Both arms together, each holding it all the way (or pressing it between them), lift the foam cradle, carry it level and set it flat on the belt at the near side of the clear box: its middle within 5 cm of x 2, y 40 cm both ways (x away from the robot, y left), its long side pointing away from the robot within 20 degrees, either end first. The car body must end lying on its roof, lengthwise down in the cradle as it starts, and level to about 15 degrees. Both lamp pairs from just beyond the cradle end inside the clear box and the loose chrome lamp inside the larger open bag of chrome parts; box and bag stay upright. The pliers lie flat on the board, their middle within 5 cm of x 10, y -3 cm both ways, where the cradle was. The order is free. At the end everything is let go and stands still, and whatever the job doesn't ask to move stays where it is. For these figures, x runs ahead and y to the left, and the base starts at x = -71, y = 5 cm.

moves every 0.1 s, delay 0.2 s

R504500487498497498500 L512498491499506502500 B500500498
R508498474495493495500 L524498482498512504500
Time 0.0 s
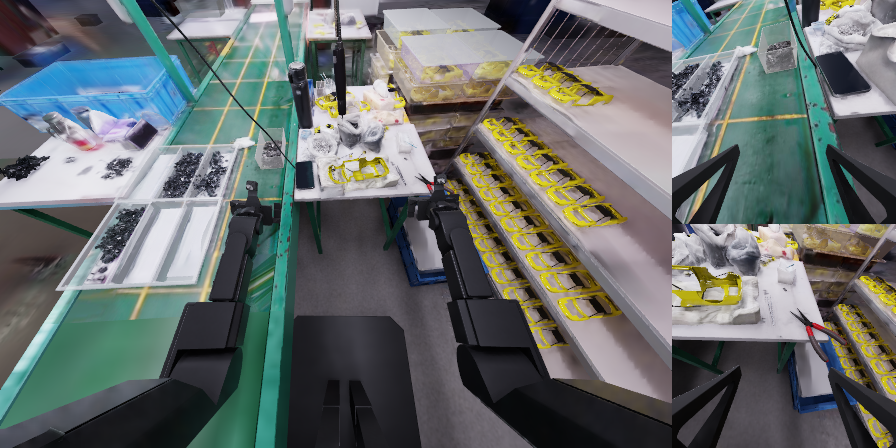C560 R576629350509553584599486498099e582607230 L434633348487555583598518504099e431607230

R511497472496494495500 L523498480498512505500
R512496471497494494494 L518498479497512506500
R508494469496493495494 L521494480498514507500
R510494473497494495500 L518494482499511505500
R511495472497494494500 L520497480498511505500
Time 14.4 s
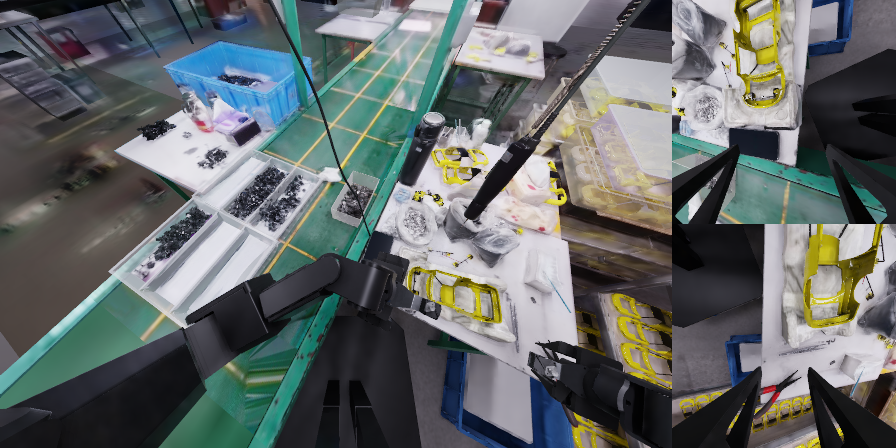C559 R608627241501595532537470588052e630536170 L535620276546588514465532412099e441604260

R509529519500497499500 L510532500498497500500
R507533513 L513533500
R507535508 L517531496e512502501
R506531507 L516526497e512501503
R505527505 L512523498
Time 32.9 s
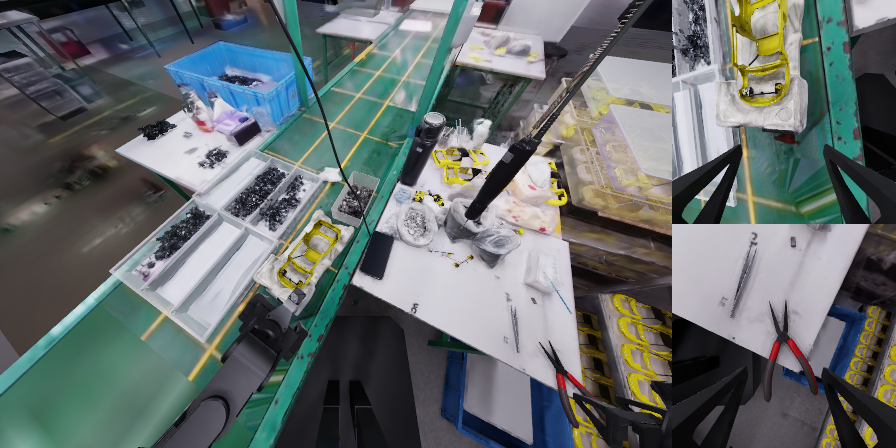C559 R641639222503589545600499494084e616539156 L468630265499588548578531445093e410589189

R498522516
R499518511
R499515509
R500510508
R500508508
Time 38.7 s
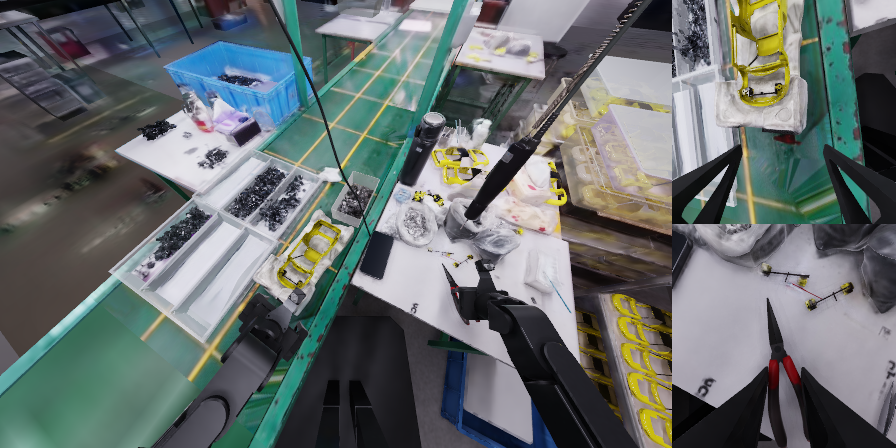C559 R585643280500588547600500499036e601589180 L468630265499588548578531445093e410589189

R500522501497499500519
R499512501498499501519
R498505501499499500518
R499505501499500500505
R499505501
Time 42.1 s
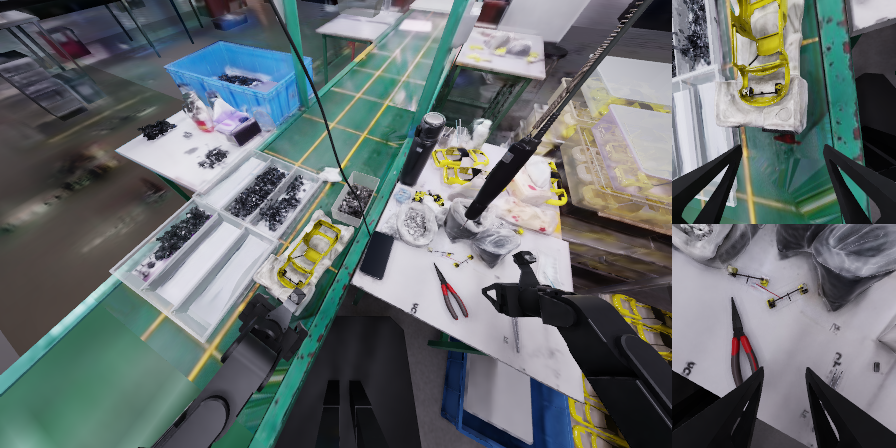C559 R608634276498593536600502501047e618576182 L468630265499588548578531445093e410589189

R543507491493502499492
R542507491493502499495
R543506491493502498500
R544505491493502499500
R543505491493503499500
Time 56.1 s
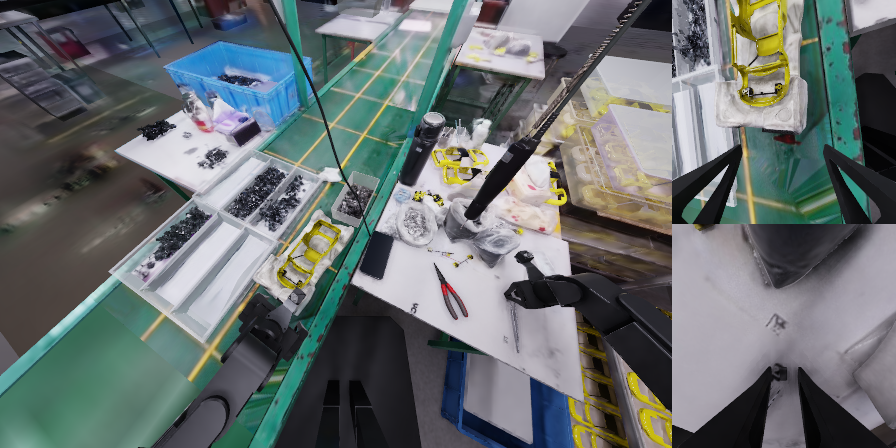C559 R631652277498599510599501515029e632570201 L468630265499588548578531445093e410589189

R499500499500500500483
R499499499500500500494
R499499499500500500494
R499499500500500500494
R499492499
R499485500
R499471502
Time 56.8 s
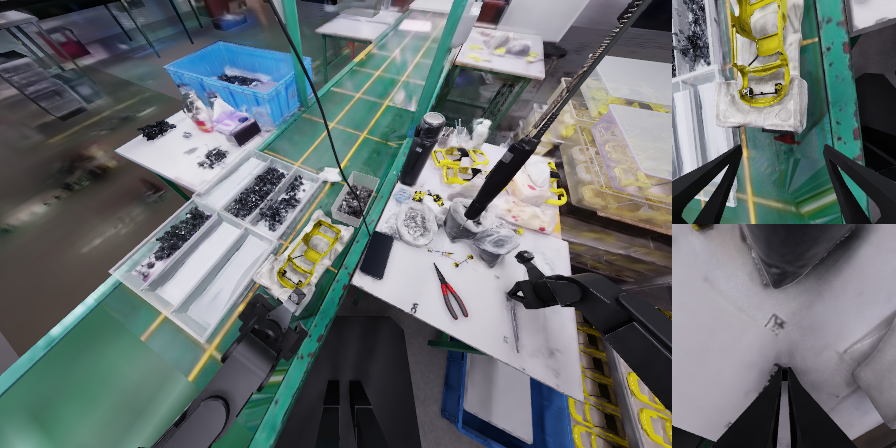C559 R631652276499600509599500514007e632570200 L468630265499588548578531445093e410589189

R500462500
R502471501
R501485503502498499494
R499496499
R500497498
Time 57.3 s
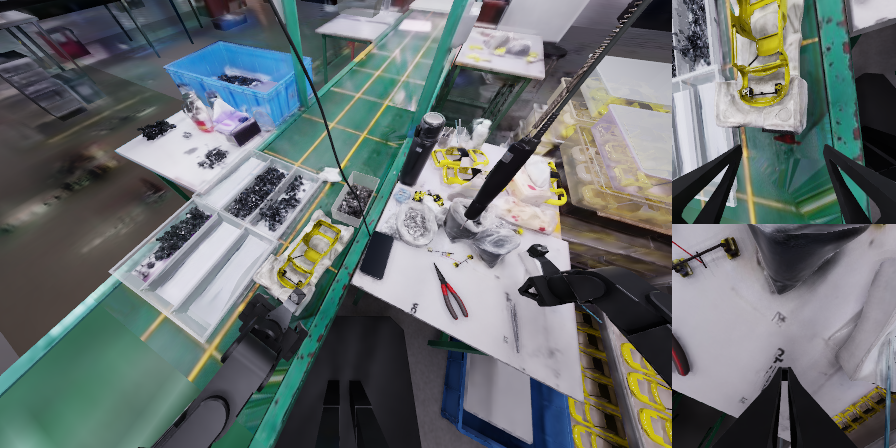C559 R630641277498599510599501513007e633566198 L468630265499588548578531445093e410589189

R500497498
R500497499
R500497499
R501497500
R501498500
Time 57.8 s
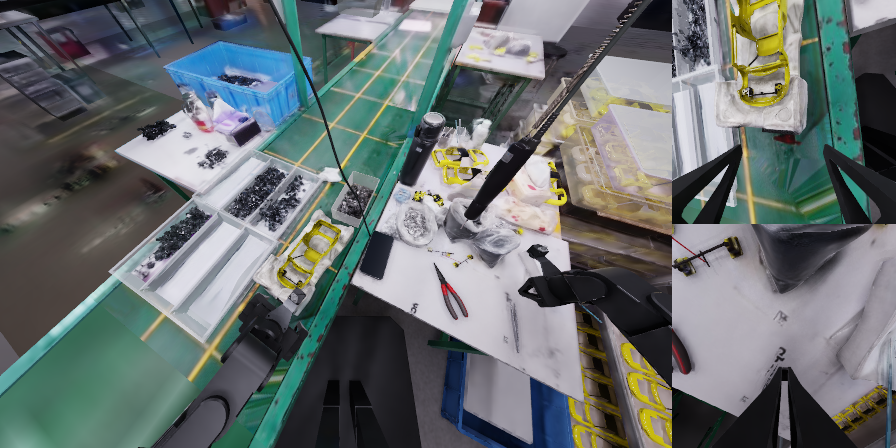C559 R630641277498599510599501514007e633566198 L468630265499588548578531445093e410589189

hold
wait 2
R485498501501500500494
R471496503502501500494
R458495504503500501494
R465500502502499502494
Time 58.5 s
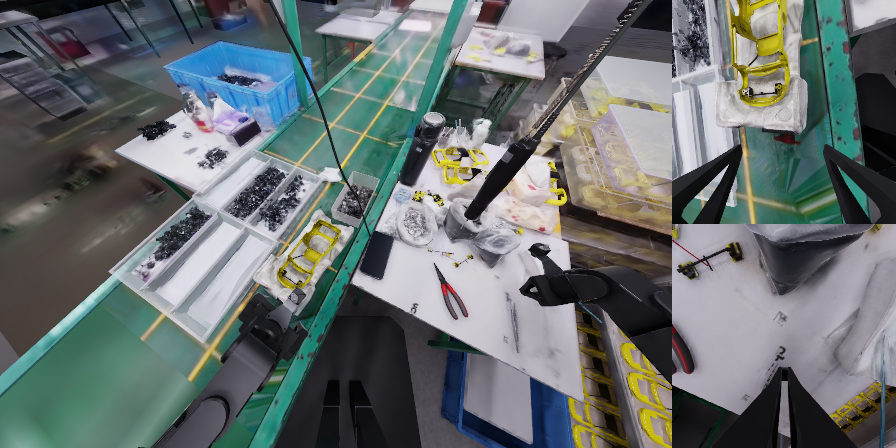C559 R628639278500599512599499512007e633567197 L468630265499588548578531445093e410589189

R466499503503499501494
R465497505e494510502
R452497506503500503494e492514504
R465497505503498502494
R468495512504499501494
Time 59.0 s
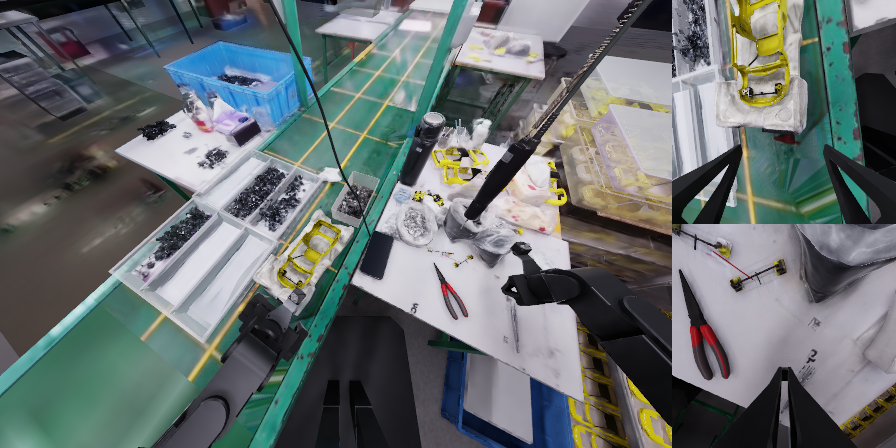C559 R612638277500599513599499510007e628572196 L468630265499588548578531445093e410589189

R466495513504500500494
R453494517505500503494e489521515
R466495512504500502494e496511514
R469495515504498501494
R468495518504500500494
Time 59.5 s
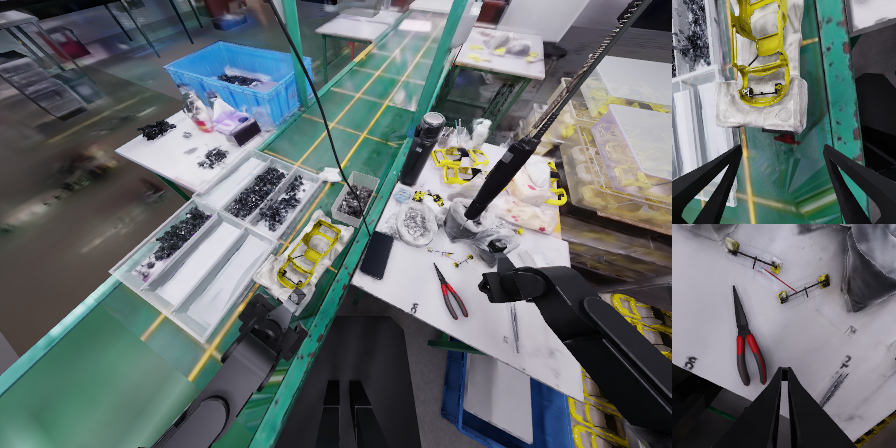C559 R597636280498599516600500509007e624579199 L468630265499588548578531445093e410589189

R458495523505500502494
R466496517504499503494e493515522
R470496518503500502494e496511526
R471495521503499500494
R463493530506499500494
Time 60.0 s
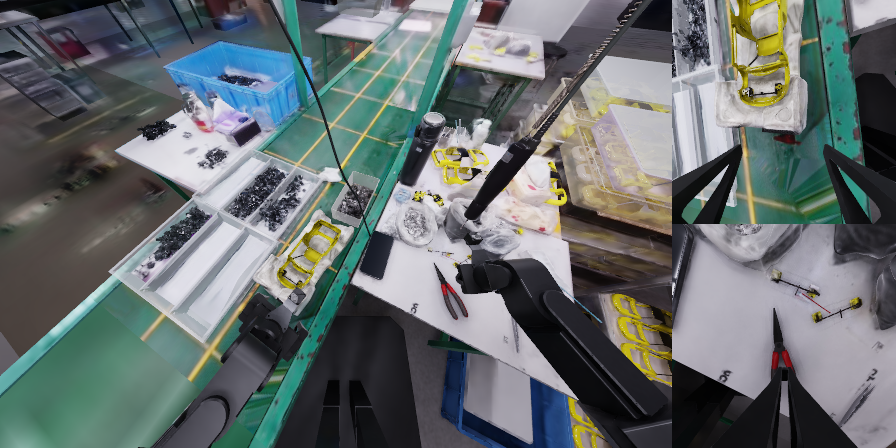C559 R585636285499598518600500506007e619587207 L468630265499588548578531445093e410589189

R469496519503500502494
R470497521503500503494e491511529
R473497526504501501494e492510536
R469496534504499499494
R481499524
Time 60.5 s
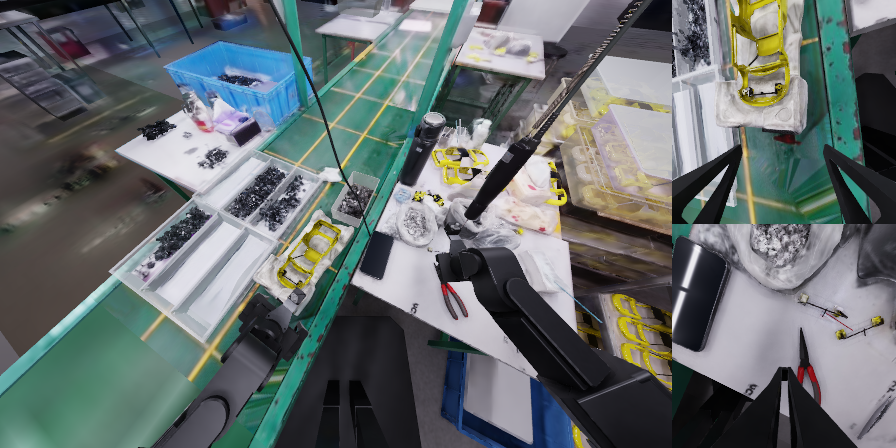C559 R571633294498597524600501506007e615593218 L468630265499588548578531445093e410589189

R483503526502501501494
R492503534e495501534
R492501545503502500494e494500544
R493500532
R501503528501501499494
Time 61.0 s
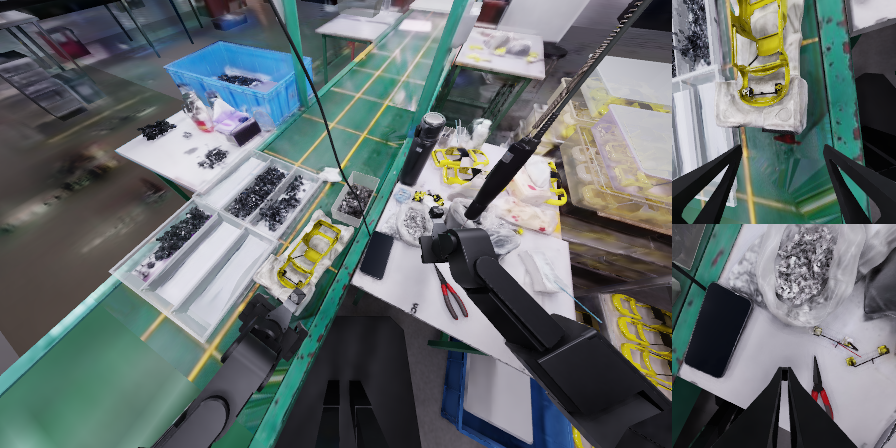C559 R565632308498596529600500504007e611595231 L468630265499588548578531445093e410589189

R502505533501501500494
R505503544503502500494e499493535
R505500533502502500494e503491529
R507504529501501498494
R511509533501502499494
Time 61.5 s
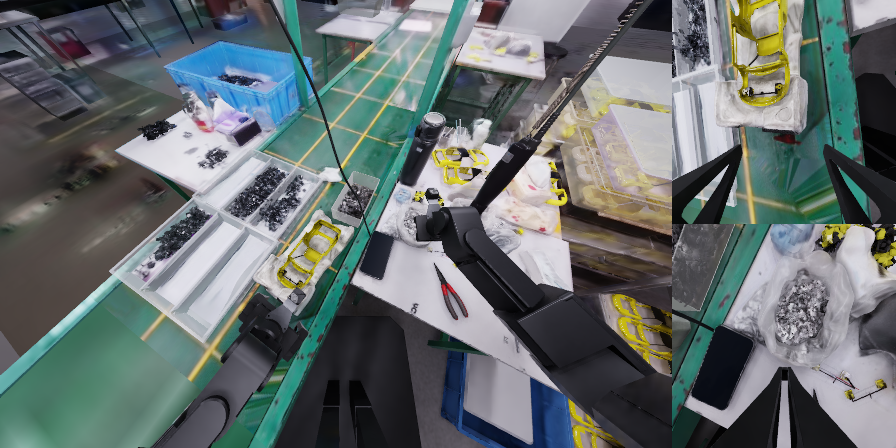C559 R566632322497595532600502503007e610594243 L468630265499588548578531445093e410589189

R511509541502503499494
R507518534
R501531523e490501518
R500528511e493500512
R502520508498500498494
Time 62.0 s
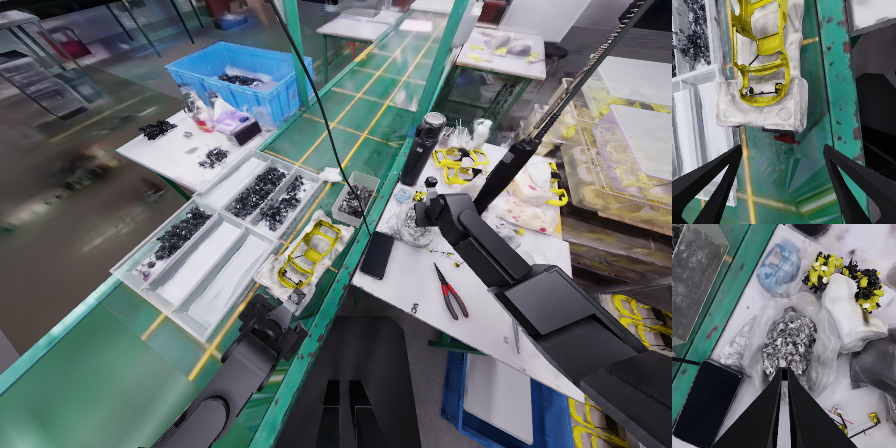C559 R570640335498593536600502500007e609592250 L468630265499588548578531445093e410589189

R498512510
R496509508499500500514
R495504506499500500514
R496500507500500500512
R496499507
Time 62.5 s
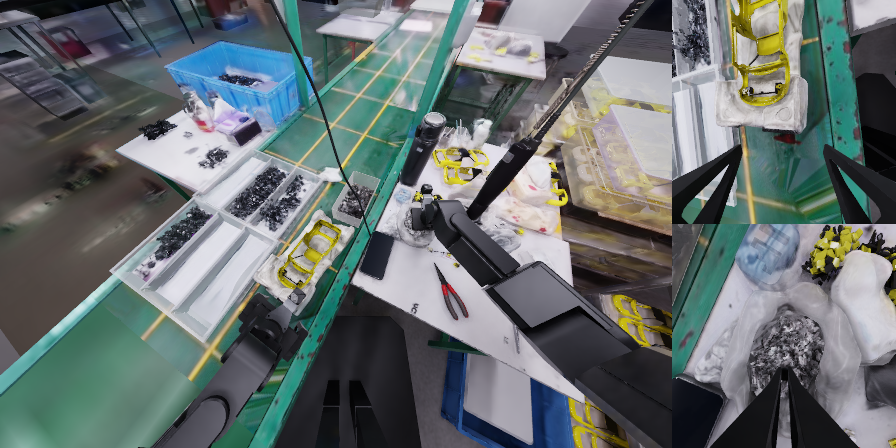C559 R571646335500594534600500500017e608593252 L468630265499588548578531445093e410589189

R496499506
R495499506
R496499505
R498492501
R501484498
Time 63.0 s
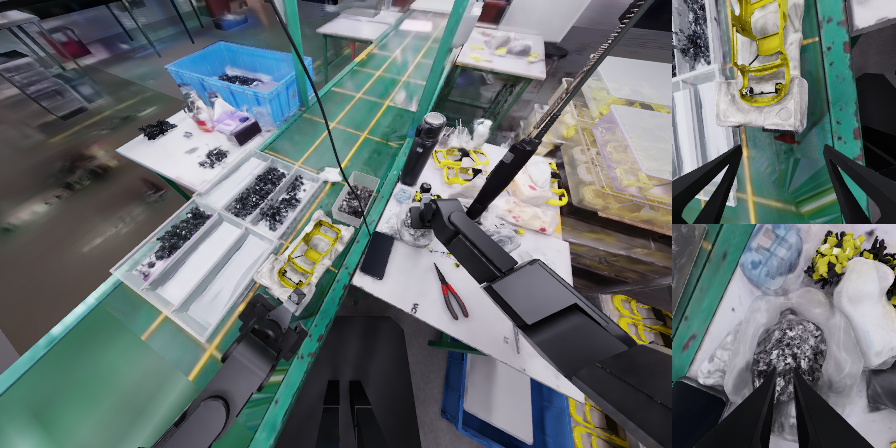C559 R570646337499594534600501500018e608593253 L468630265499588548578531445093e410589189

R499464496
R499446496503498500500
R502457501505498499500
R501476505506499499500
R501493501
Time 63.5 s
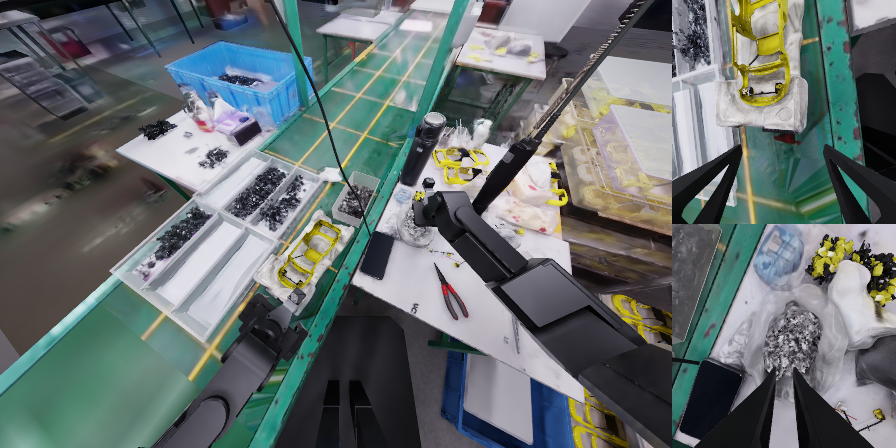C559 R569634334499595532600501500018e609591253 L468630265499588548578531445093e410589189

R501496500
R501496500
R501496500
R501497499
R502499499
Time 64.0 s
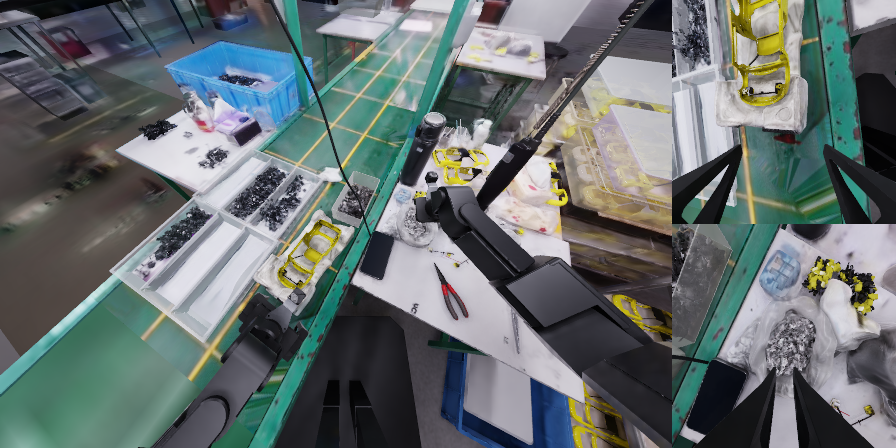C559 R569632335499594533600501500018e611590254 L468630265499588548578531445093e410589189

R502499500
R503499500
hold
hold
hold
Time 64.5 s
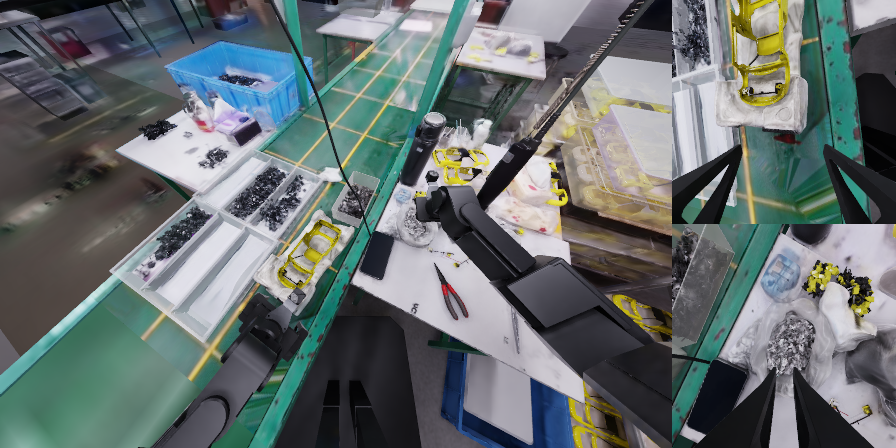C559 R569631335499594534600500501018e610591252 L468630265499588548578531445093e410589189

hold
R499501487504507499500
R498502473508514497500
R488508458507514499505
R482510456506513501505
R482506460507513501505
R484506461508514500500e482516473
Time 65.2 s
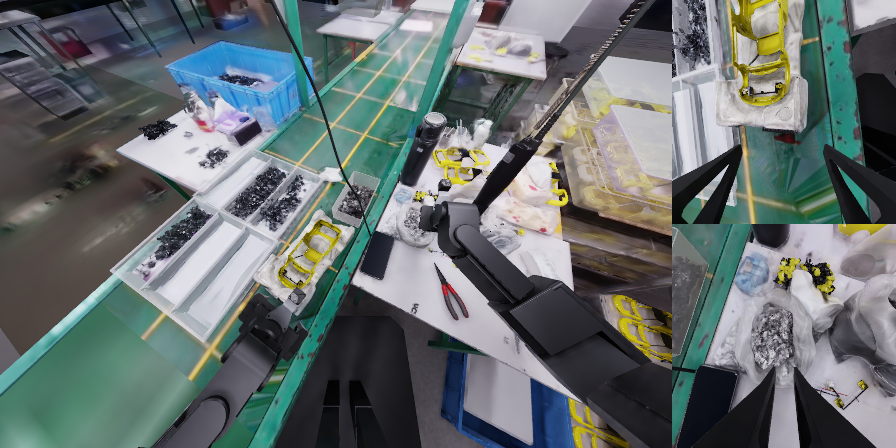C559 R573631324516588545597495475022e608595243 L468630265499588548578531445093e410589189

R484508461507513500500e480516473
R486508462506513499500
R490508465507515500505
R492509469506514500505
R501508471502515502506
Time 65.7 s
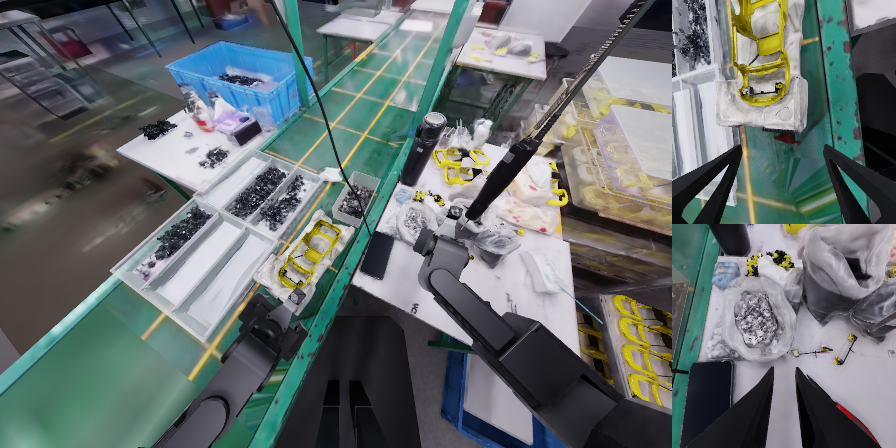C559 R572631308535577553585497447025e598603229 L468630265499588548578531445093e410589189

R509507473499516504500e467512463
R523504480498518505505e468511465
R527506481496521508500
R519502492497512504500
R519502498498510503500e480505492
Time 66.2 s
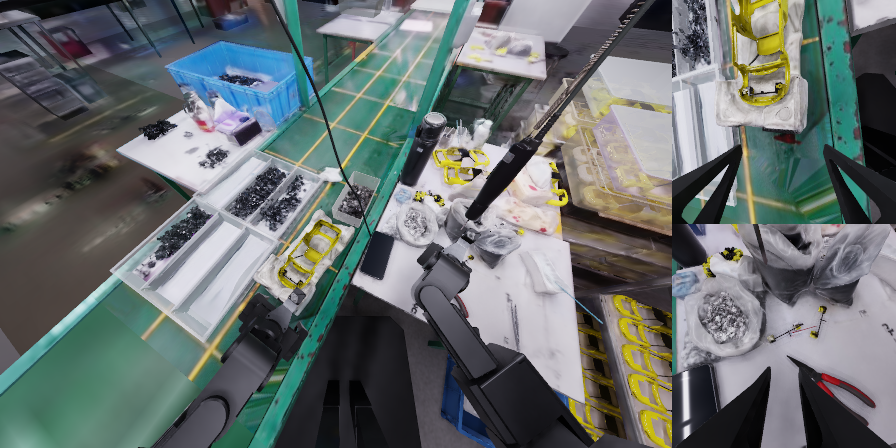C559 R579633297545580541566501425032e586608216 L468630265499588548578531445093e410589189

R518506498497511504500e473507493
R519507495497515506500
R512513498496510504505
R509515502496507503505e479505503
R503515505497505504500e474506505
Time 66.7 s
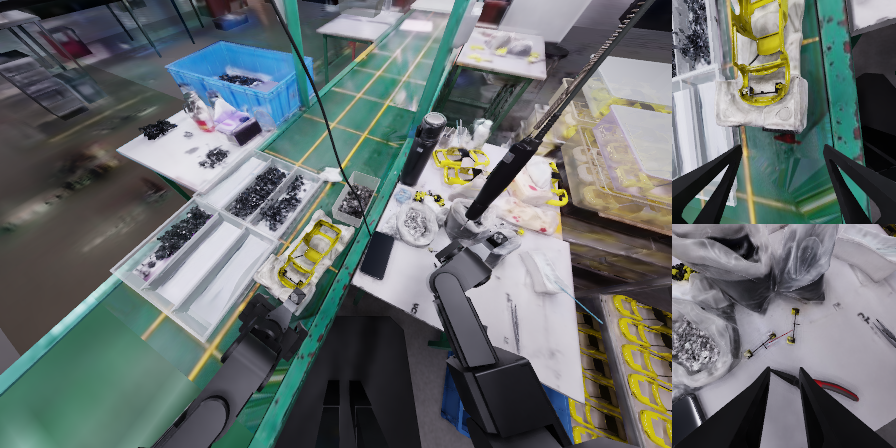C559 R590633295548583530551502414034e579609214 L468630265499588548578531445093e410589189

R498514503498506505500
R500512503497504503500
R501511505497504503500
R500511504498504503500e486503508
R499511504498504503500e483503507
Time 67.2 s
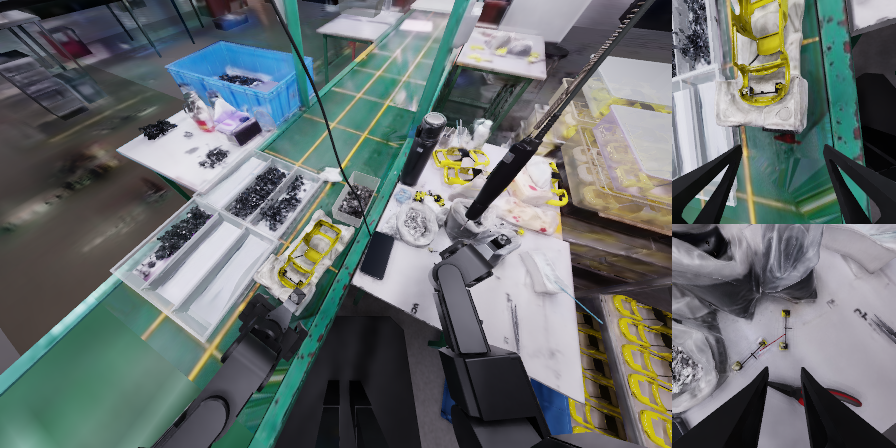C559 R593637296547585524545501411036e574611215 L468630265499588548578531445093e410589189

R495510502498503504500
R495507504
R496505503
R496505503
R496505503
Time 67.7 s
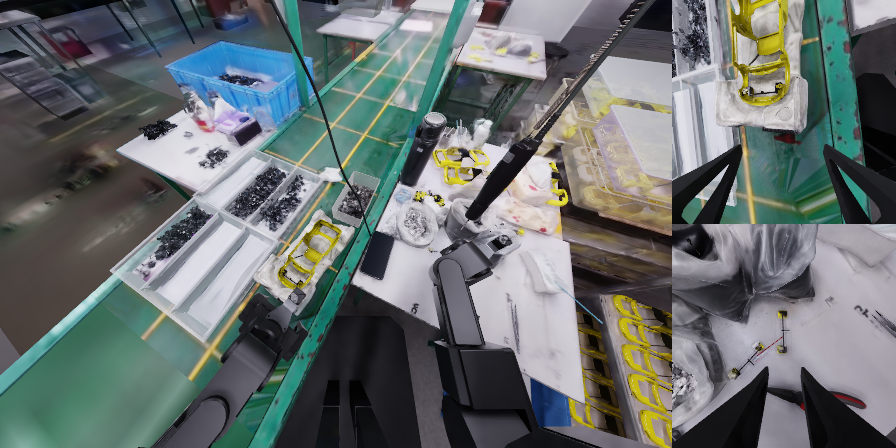C559 R594638296547586522541500409036e571611216 L468630265499588548578531445093e410589189

R495505503
R495504502
R497502501
R498501500
R499500501
hold
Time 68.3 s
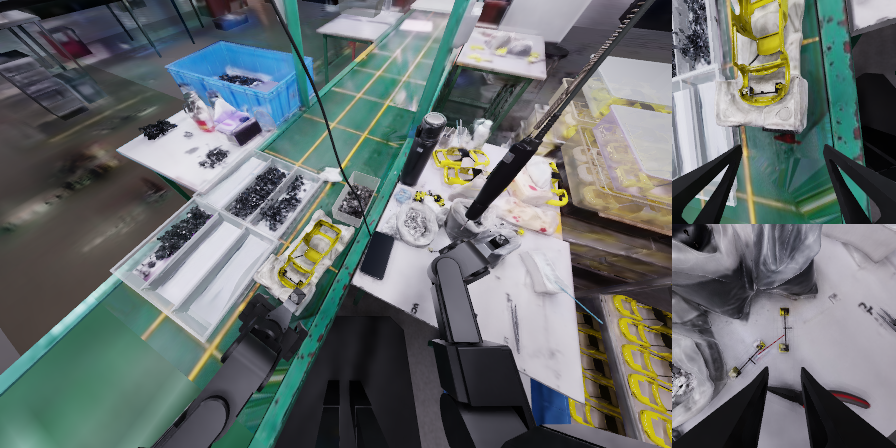C559 R593639297546587521541500409036e571611217 L468630265499588548578531445093e410589189

R506509503500501500495
R512518506500502500495
R517520505499503499500
R517518505
R516514504
R515512502
R512508501
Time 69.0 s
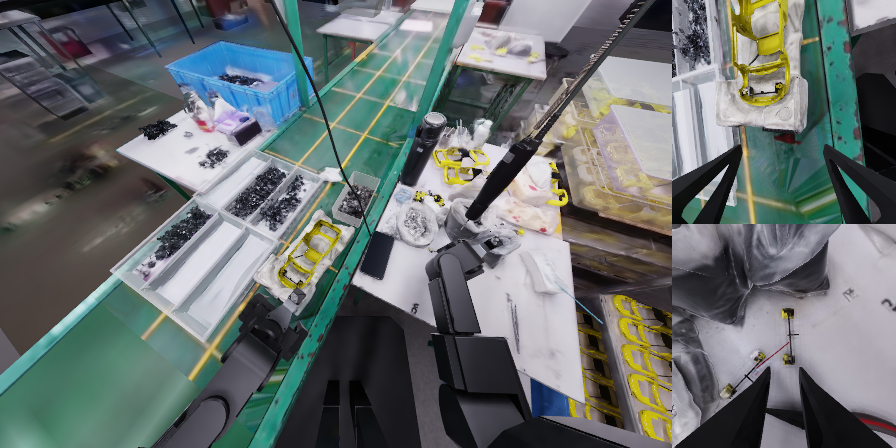C559 R596648300545587520539501408032e571612220 L468630265499588548578531445093e410589189

R510505500
R508501501500501499468
R507499500500501499468
R505499501500500499482
R505499500500500499486
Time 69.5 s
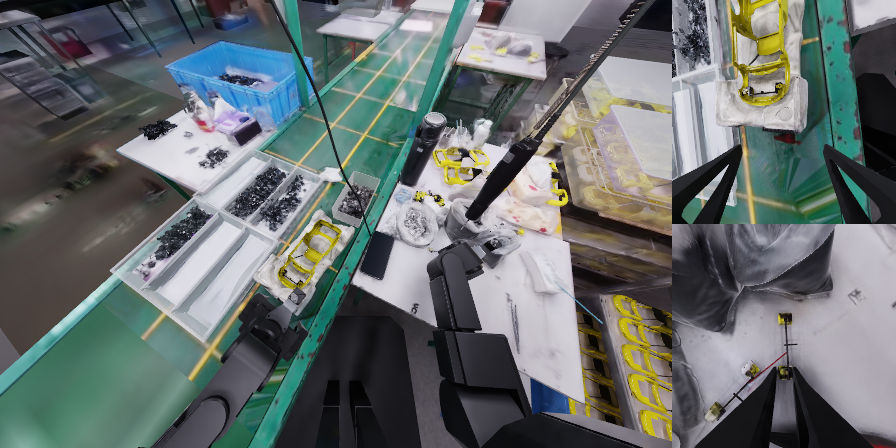C559 R598651300545587519538501408014e572612220 L468630265499588548578531445093e410589189

R505499500500500499486
R505498500500500499486
R504491499
R501484499
R494470499
R485459499
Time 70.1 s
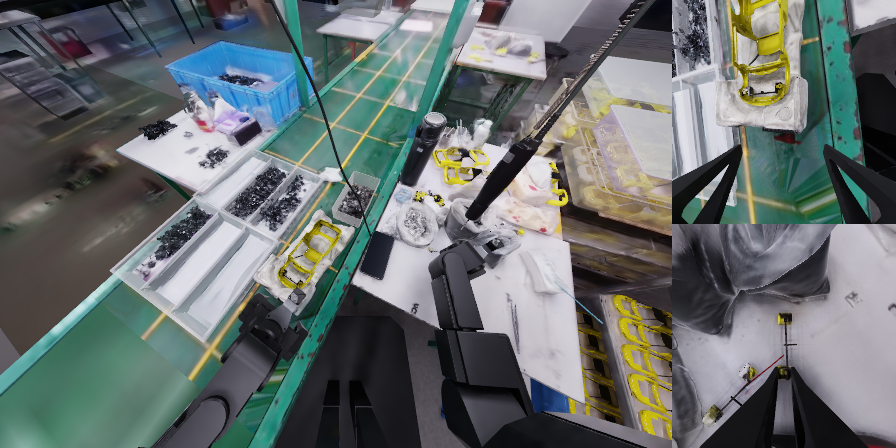C559 R600650299545588517537499407014e573611221 L468630265499588548578531445093e410589189

R487471501503498499490
R494487501503498500490
R496498499
R497498499
R497497499
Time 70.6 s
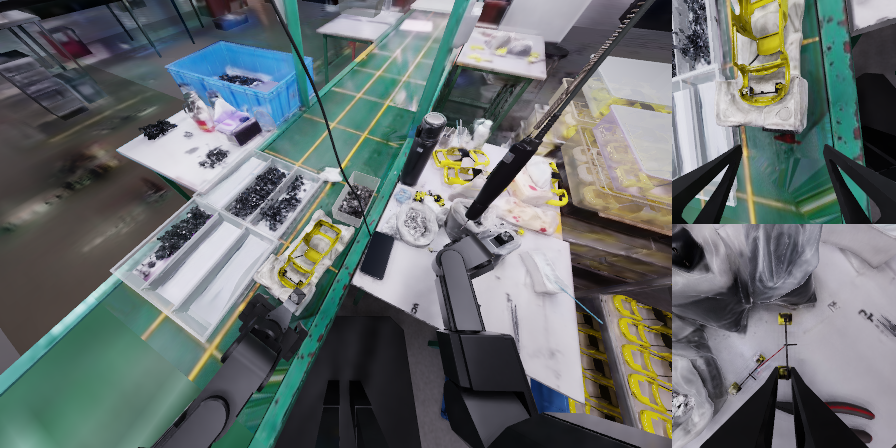C559 R597640299546587518537500407014e573611221 L468630265499588548578531445093e410589189

R497498498
R498498499
hold
R500501498
R500501497
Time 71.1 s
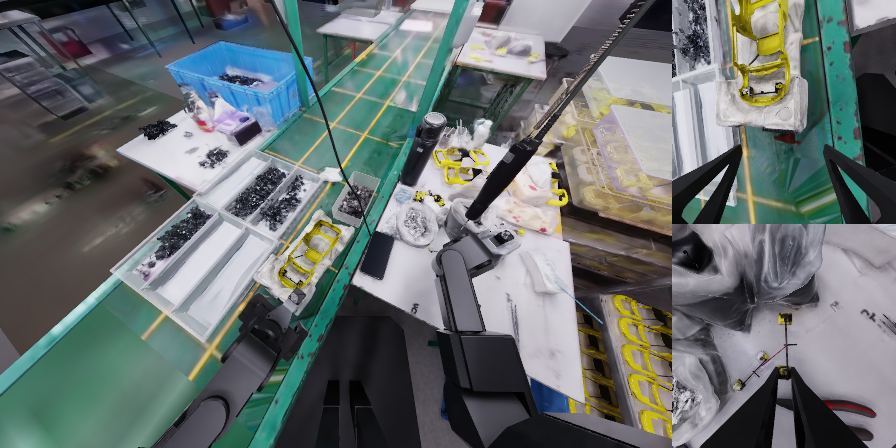C559 R596639300546587520538501408014e573611221 L468630265499588548578531445093e410589189

R500501498
hold
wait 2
R486497498500495499490
R471493496501491499490
R461492494501489499490
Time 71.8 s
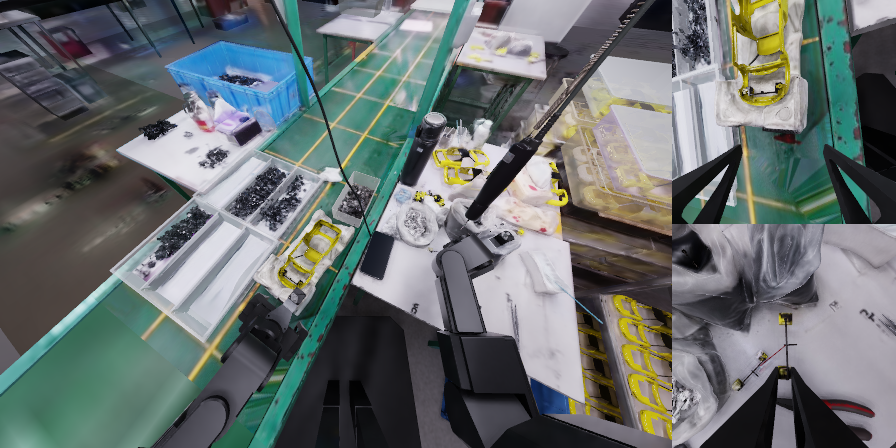C559 R595639299546586521540500408014e572611220 L468630265499588548578531445093e410589189

R469495497501492501490e477502488
R469495502502492501490e477502493
R467492504502491500490
R462492504501488500490
R471495503501492501490
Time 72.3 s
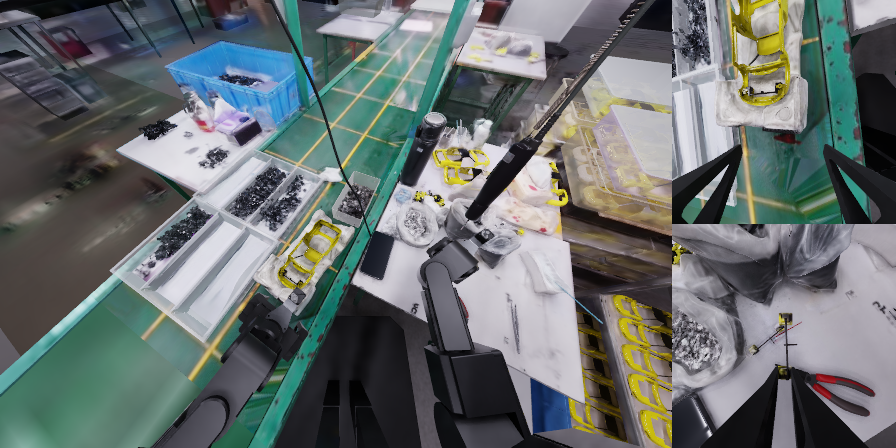C559 R581635299544585530556500417014e567612216 L468630265499588548578531445093e410589189

R475496510501492501490
R473496519500489500490
R469495523500488501490
R471495530501488501490
R472496535501488500490
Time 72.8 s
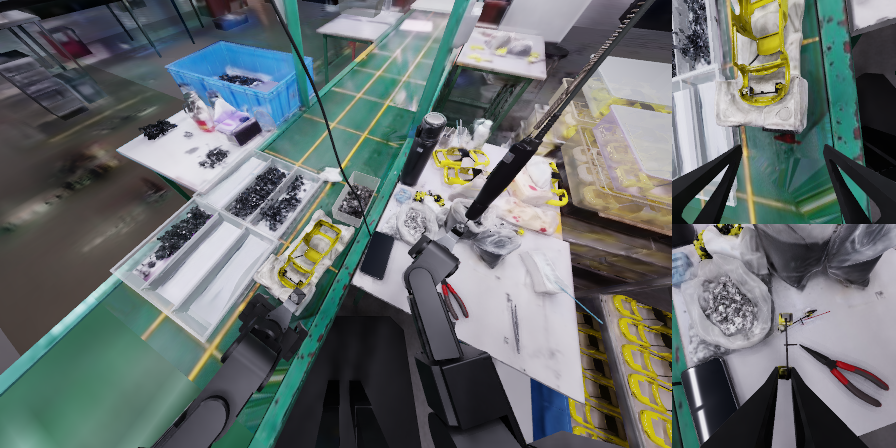C559 R567634303537585537571500429014e565612217 L468630265499588548578531445093e410589189

R472498537500488501490
R481499526500492501490
R482499526500492500490
R478500529499490500490
R474498537500488500490
